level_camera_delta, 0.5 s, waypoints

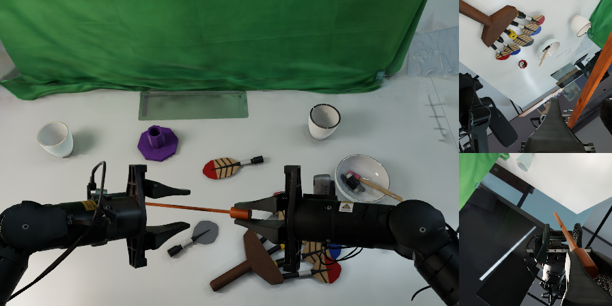R 31 514 205, -91 36 23, 0 54 -84, 15. L -68 543 223, 78 52 35, 0 -55 83, 45. Camera 824, 1 86 51, 100 -2 0

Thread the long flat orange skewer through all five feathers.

R500500500500500500485 L473521446541522525501
